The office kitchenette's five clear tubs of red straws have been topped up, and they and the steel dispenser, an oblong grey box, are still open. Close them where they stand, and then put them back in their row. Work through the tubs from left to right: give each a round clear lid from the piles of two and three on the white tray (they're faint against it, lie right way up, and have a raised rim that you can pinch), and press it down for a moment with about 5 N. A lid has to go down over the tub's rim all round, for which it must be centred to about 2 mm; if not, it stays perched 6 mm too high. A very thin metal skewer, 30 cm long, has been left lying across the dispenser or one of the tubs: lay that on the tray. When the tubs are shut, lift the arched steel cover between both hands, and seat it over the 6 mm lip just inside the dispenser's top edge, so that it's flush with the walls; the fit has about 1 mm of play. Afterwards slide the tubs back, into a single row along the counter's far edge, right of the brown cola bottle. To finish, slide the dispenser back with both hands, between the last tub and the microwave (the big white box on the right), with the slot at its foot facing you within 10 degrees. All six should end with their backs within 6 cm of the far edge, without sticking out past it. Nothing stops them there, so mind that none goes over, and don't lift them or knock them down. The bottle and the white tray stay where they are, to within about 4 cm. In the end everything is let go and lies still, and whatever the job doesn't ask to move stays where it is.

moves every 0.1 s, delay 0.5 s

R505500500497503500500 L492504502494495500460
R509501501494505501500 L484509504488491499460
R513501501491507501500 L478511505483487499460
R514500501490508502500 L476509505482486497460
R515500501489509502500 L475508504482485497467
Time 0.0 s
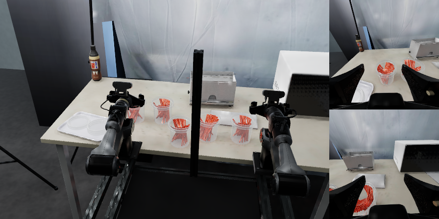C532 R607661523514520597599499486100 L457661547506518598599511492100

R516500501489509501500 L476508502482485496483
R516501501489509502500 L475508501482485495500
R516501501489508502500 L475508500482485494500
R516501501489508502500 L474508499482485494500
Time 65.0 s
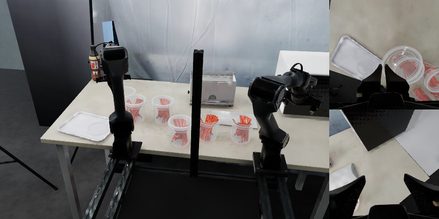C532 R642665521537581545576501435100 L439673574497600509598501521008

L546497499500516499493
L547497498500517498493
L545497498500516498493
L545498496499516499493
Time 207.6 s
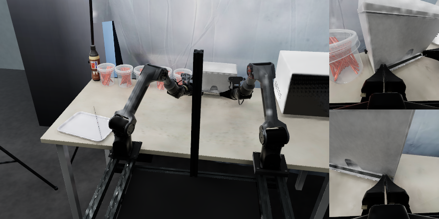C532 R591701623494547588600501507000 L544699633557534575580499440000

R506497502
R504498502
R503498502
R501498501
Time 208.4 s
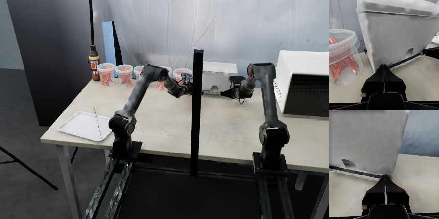C532 R593701624494547588600501506000 L544699633557535575580499440000

R497498488500500500530 L498499487500499499530
R495497476500500500530 L496498475500499499530
R493496465500500500521 L494496465501500500521
R490495462 L494491462
R489491462 L492486463
R491488462 L489484465
R495483464 L486480468
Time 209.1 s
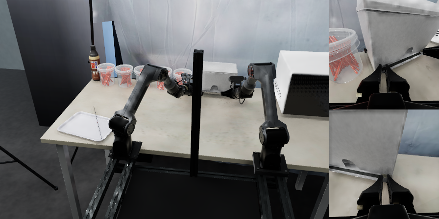C532 R593701621495548588600501505027 L543700630556536574580499440027

R498480465 L484478470
R500478466 L482475472
R502477467 L481475473
R504477467 L481475473501499499500
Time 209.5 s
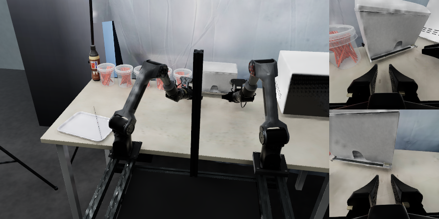C532 R592699609495548587600502505030 L541698618557536574580499439030

R506478467 L481475473
R506478467 L481475473
R505480467 L481476473
R505481466498499499500 L481477473
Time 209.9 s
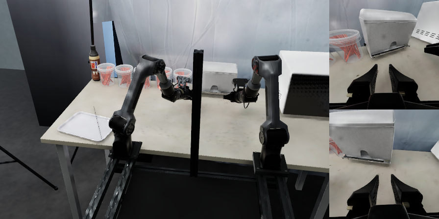C532 R592692599495547588600502505030 L536691608557536574580499439030

R505482465 L480478472
R503490475 L486486481
R500498485 L492494489
R499503492 L496500495
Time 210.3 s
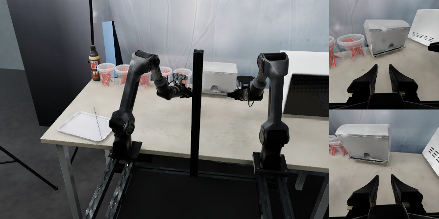C532 R595683589495545589600501505030 L530683600557535574580499440030

R499504493 L497502497
R498503494 L497502497
R498503494 L497502497
R498503495 L498502498
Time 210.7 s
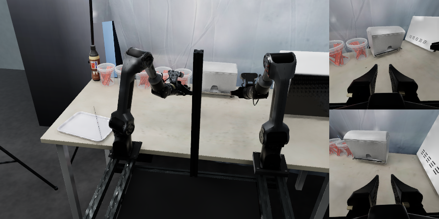C532 R596678583495546589600501505030 L526677594557533575580499440030

R498502497 L499501499
R498501499
hold
hold
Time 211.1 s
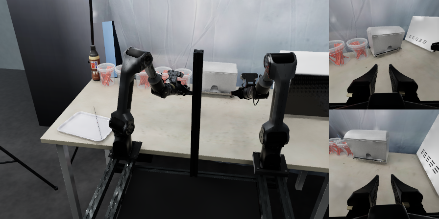C532 R597678582495547588600501505030 L525677593557534575580499440030

hold
hold
hold
hold
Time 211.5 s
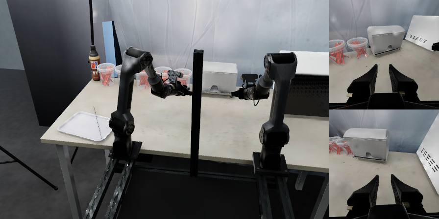C532 R597679581495547588600501505030 L525677593556534575580499440030

hold
hold
hold
hold
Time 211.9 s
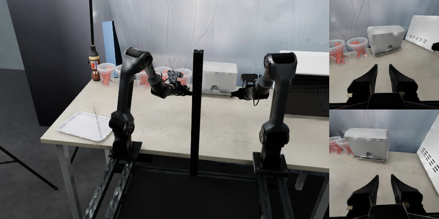C532 R596679581495547588600501506030 L525677593556534575580499440030

hold
hold
hold
hold
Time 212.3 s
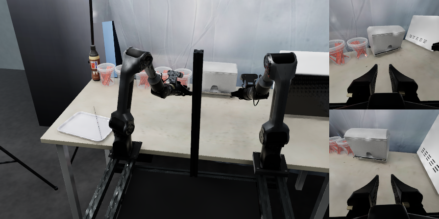C532 R596679581495547588600501506030 L525677593556534575580499440030

done
